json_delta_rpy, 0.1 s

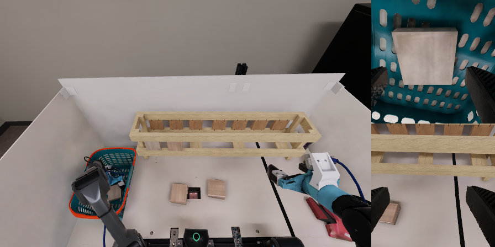R 203 -276 495, 79 4 -61, 4 -100 -1, 95. L 291 516 52, -13 -3 -99, 26 -97 -1, 94. Camera -49 71 1009, 67 1 -74, -1 -100 -2

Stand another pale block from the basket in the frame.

{"left": {"position": {"x": -0.2, "y": 0.4, "z": -5.6}, "rotation": {"roll": -0.4, "pitch": 0.2, "yaw": 0.0}, "grip": 1.00}}
